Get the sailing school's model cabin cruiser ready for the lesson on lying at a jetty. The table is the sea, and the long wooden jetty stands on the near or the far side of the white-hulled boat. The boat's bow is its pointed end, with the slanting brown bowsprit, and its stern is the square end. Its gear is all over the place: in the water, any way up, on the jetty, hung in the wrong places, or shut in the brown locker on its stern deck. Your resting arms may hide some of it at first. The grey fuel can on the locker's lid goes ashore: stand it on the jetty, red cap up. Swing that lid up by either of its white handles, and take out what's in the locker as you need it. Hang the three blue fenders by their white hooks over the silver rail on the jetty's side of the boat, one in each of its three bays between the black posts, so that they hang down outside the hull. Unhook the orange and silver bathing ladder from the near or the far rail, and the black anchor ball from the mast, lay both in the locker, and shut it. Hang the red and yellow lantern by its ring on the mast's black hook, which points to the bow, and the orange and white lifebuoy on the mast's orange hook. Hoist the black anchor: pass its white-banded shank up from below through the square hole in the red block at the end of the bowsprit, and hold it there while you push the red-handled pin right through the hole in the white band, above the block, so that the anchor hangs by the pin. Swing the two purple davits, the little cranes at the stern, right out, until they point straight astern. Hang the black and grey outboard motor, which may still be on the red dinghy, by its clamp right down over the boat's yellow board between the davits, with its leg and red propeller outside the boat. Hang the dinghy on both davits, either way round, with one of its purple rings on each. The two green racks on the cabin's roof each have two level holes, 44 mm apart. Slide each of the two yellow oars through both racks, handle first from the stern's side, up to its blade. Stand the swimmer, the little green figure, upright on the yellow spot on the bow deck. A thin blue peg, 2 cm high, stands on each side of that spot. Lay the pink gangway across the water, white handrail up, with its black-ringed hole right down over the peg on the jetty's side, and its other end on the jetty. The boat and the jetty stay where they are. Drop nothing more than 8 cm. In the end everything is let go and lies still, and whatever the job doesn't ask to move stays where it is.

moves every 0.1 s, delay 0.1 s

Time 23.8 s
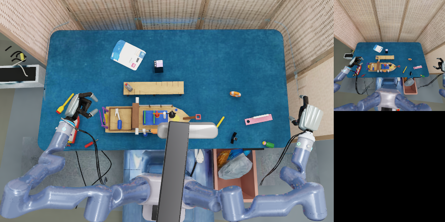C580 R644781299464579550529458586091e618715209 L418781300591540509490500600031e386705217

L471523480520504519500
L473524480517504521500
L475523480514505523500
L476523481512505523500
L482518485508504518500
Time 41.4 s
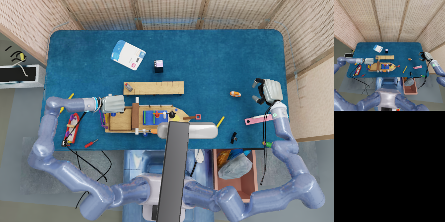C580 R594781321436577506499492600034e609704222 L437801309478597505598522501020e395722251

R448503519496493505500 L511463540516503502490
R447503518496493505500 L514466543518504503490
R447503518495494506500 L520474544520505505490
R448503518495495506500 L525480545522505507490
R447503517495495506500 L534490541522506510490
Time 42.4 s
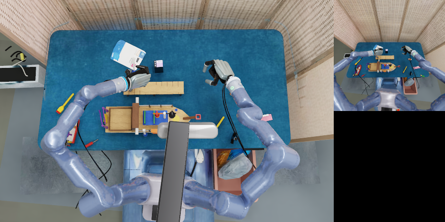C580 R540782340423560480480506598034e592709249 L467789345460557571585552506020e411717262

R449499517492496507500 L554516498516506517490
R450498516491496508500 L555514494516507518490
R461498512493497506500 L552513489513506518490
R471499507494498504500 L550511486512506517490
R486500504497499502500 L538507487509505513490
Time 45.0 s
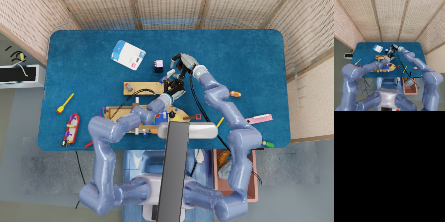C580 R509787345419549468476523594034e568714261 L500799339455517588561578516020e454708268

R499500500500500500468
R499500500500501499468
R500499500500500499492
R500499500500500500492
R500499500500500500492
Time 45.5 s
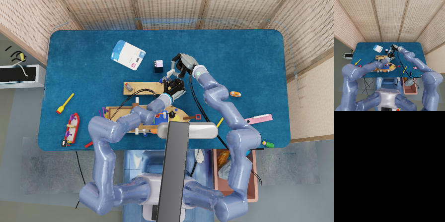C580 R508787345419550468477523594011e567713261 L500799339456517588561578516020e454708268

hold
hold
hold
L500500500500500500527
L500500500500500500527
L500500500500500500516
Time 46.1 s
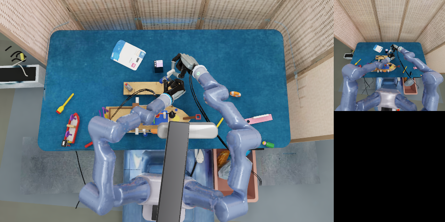C580 R509787345419550468477523594011e567713261 L500799339456517588561578516035e454708268

L500500500500500500505
hold
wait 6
L506498489
L511496479
L512491474498499496500
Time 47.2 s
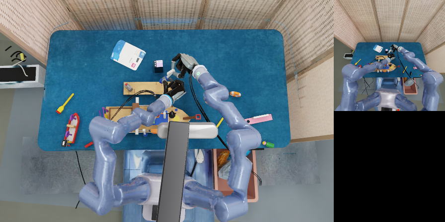C580 R509787345419550468477523594011e567713261 L502798334455517588561578516037e454707267

L507486477497497492500
L499482486495494487500
L493480494494493483500
L485476499493491479500
L484474497491489476500
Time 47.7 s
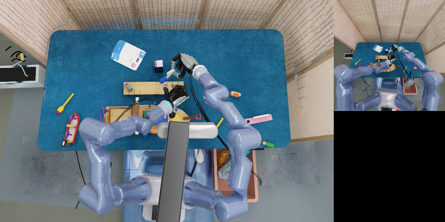C580 R509787345419550468477523594011e567713261 L501790327454538580577562515037e442702265

L483473497491488475500e445502494
L482473497491488475500
L481474498492489476500
L480475499491488475500
L480478499491487475500
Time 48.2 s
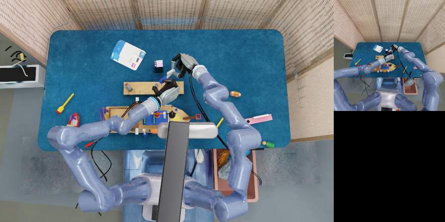C580 R509787345419550468477523594011e567713261 L493777325464571560593525527037e415707261

L479480499491487475500
R496497496501494497492 L479483500491487475500
R493493493503489494492 L478486502491487476500
R489490489505483493492 L479490503490488475500
R488490485507478491492 L478492504490488475500
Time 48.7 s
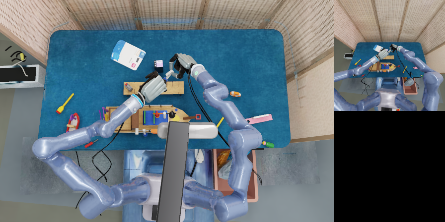C580 R506784342431559458463521591011e569715261 L482769325490591540587489548037e396720251

R486493483509477494492 L477496505490488475500e477535479
R485497482510477496492 L478498506491488474500
R485503482511478498492 L477501508491488475500
R484506482512477499492 L477503509489489475500
R485512482514478500492 L477506510489489475500
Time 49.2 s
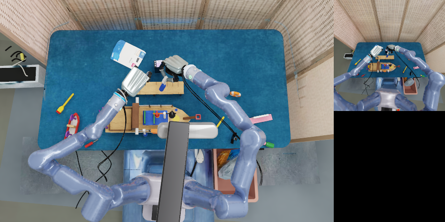C580 R499783333460576449428508569011e577726262 L471768328527593524563464569037e387740240

R486514482515479501492 L477508511489489474500
R487519482515480500492 L478509511489490475500
R486522482516481500492 L478510511490491476500
R486526481516481499492 L483508508492493481500
R487527481515483498492 L488507506493495486500e504513493
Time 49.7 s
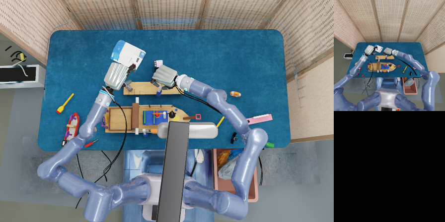C580 R492794325480592465407493536011e582745263 L459773334561578516532458585037e388757231

R490522485511487498492 L495502503497498493500
R493517488508491498492 L497501502
R497508495504496499492
R499503498
hold
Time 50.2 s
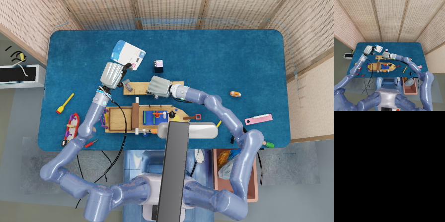C580 R489801320487596476403493522011e581755261 L458774334565574515528458586037e388760230

hold
hold
R497509495504496499492
R496517492508492497492
R495521488508491496492
R496517491507493497492
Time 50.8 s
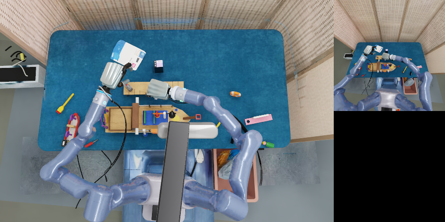C580 R488806318493599485401495512011e581759260 L458773334565574515528458586037e389760230

R496514492505494498492
R497511494504496498492
R499508496502498498492
R499507497502498499492
R499507497503497499492
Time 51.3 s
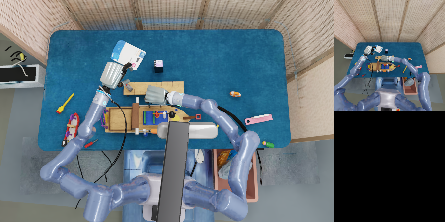C580 R486811315497600491400497505011e579762259 L458773334565574515528458586037e389760230

R499507496502497498492
R499506497502498498492
R498507497503497498492
R498506497
R499503498
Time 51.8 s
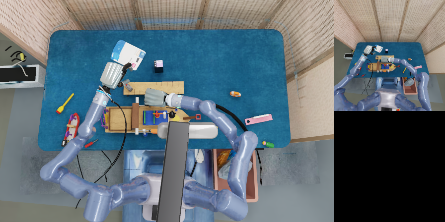C580 R485815314500600496400500500011e579764259 L458773334565574515528458586037e389760230

hold
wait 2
R500503499
R500506498
R501507498
R501507498
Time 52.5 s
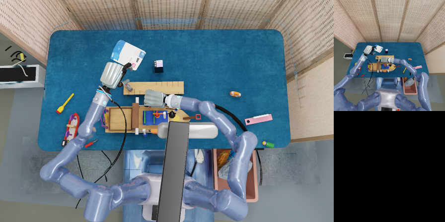C580 R485816313500600496400500499011e578765259 L458773334565574515528458586037e389760230

R501507498
R500507498
R500507499
R501508499
R501507499
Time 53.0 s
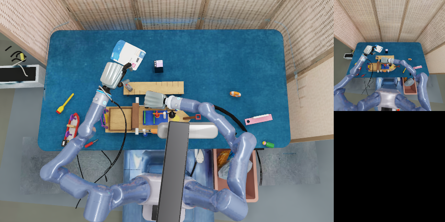C580 R485820312500600496400500499011e578768258 L458773334565574515528458586037e389760230

R500507499
R500507500498500500492
R501506500
R499504500498500501492
R498505499496500501492
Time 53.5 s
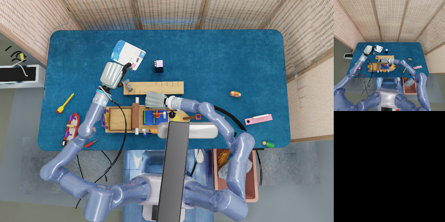C580 R486823312500600494400500500011e576769257 L458773334565574515528458586037e389760230

R499505500496500500492
R499504501497499500492
R499503500497499500492
R498502500
R498501500
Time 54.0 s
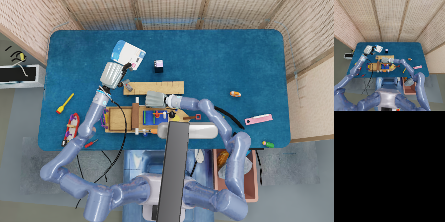C580 R486826313501599488400501500011e573769258 L458773334565574515528458586037e389760230

hold
hold
hold
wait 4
R500500500499500500525 L503502492504497505520
R500500500499500500525 L506503484509495509520
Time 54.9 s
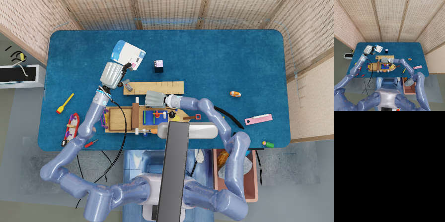C580 R486826313501599488400500499014e572769258 L458773334562576518528456586046e390763228

R500499500500500500514 L512505473513494514510
L513507468516492518500
L517506462516495519500
R502501501 L516506461516497520500
R502489502 L516508461516500521500
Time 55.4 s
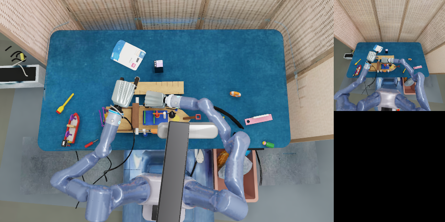C580 R485826312500599488400500499027e572768259 L465776319534584543537446576053e394773219

R501477503 L517509460516502522500e506509472
R501473506 L516511460516504523500e498498479
R501475505 L515512461516506524500
R501486503 L514516463516507524500
R500496501 L514517464516508523500
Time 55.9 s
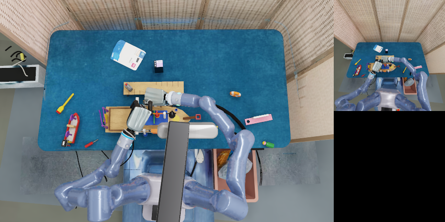C580 R486815314500599487400500499027e575763261 L474782299504575566564448556053e396776207

L513520465517509522500
L512523467517510521500
L512525470517510520500
L511526473517510519500
L510528476517509518500
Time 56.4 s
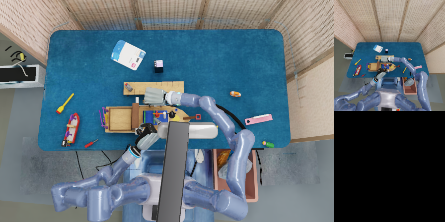C580 R485815314500599487400500499027e575762261 L480794282491551586589465530054e393773209

L510529478516508516500
L509529481515507514500
L507528484514506513500
L506528487513505511500
L506528489513504510500
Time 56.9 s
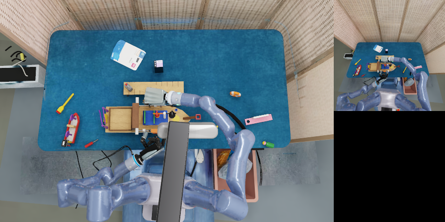C580 R485815314500599488400500499027e575762261 L484811272492520598599489511054e397778212

L505525491511504509500
L504521493509503507500
L503510496505501503500
L502502498
hold
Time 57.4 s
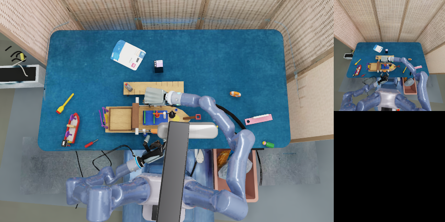C580 R485815314500599488400500499027e575762261 L485820270494507600600499506054e403783213

hold
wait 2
L500504504500501500500
L500509508
L500509510501501500500
L501508509
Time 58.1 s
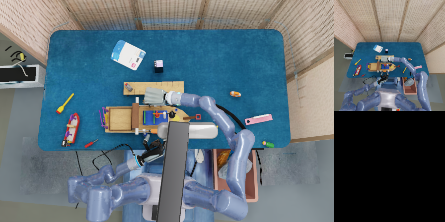C580 R485815314500599488400500499027e575762261 L485823272495507600600499505054e405784215

L501504506
L501504506501501500500
L500505506
L500505506
L500502504
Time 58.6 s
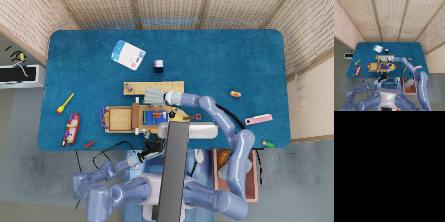C580 R485815314500599488400500499027e575762261 L485826274496506600600499504054e408786218

L500503504
L500504505501501499500
L500504506
L501502505
L501501503
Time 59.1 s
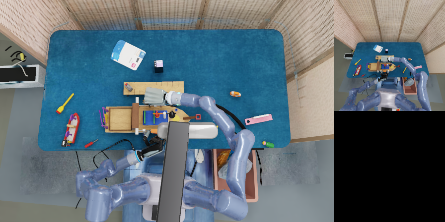C580 R485815314500599488400500499027e575762261 L485828276497505600600498503054e411787220

hold
hold
hold
L500499501500500500460
L500499500500500500460
